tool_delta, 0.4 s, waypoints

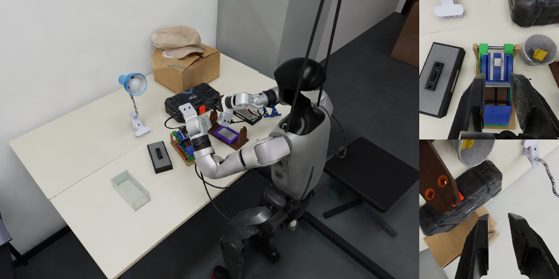R -3 816 1013, -73 53 44, -68 -60 -42, 21. L -93 843 900, -38 70 60, 85 1 53, 26. Camera 961, 0 71 71, 100 0 0

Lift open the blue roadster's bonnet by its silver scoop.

R500500500500500500499 L506502513499493500498
